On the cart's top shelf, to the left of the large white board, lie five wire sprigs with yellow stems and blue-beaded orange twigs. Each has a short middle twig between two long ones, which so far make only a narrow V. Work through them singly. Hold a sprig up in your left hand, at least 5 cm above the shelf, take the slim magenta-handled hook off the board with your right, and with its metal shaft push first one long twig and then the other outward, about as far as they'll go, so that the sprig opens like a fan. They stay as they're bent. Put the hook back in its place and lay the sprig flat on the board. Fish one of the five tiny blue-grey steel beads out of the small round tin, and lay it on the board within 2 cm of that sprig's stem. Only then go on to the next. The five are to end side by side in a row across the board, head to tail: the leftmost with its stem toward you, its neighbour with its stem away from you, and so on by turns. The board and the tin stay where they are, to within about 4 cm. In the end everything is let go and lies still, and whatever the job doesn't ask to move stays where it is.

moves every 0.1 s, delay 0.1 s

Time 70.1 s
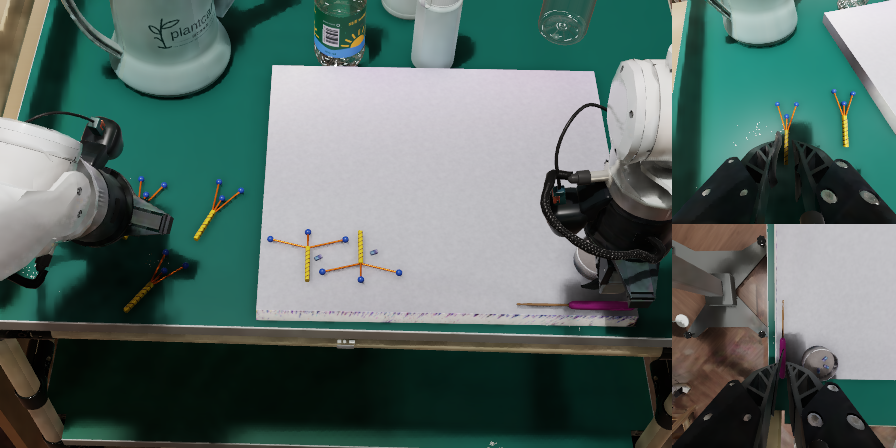C556 R565703370501600500500500600011e593612300 L446713395514587548596499472015e412616301

R503498500 L501503501
hold
R499498500
R499498500
hold
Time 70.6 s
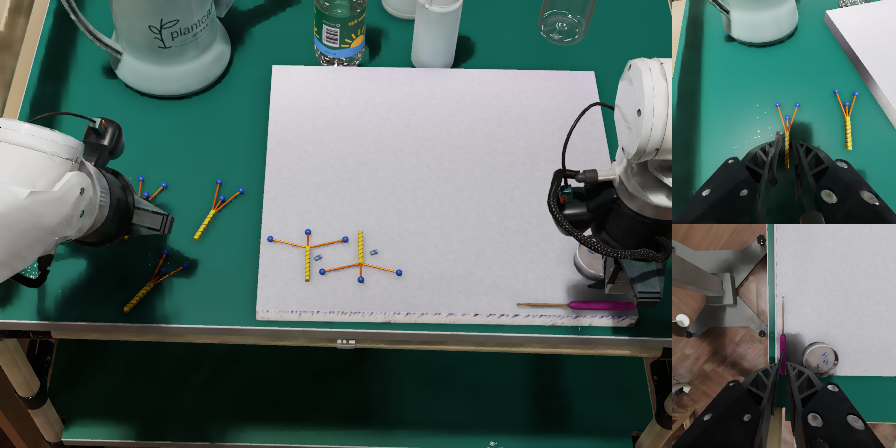C556 R566702370501600500501500600011e593612300 L446714396514587548596500472015e412617302

hold
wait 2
R500503500500501501507 L500500499500500500484
R500507500500501501507 L500500500500500500484
R501509500500500500505 L500500500500500500494
R499509500
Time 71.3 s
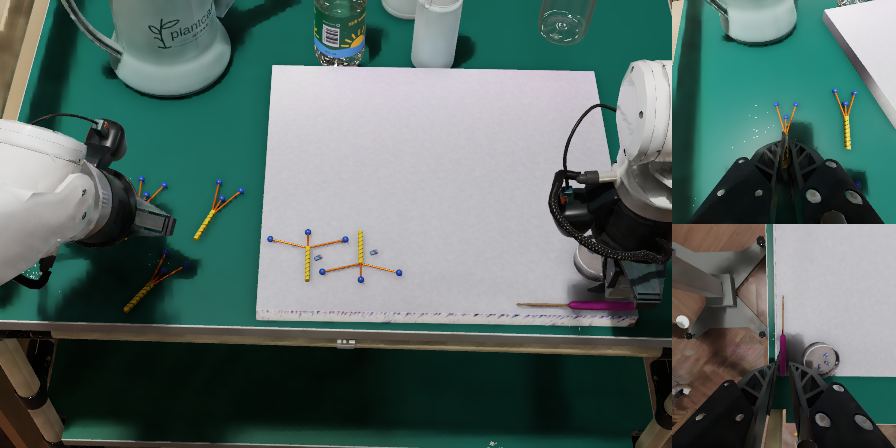C556 R567704370500600500501500600017e593612300 L446714396514587548596500472004e412617302

R499509500 L500494499
R500510500 L500487499
R500510500 L501476502501497494496
R499509500 L504472503501495489496
R499507500 L502477503501496491496
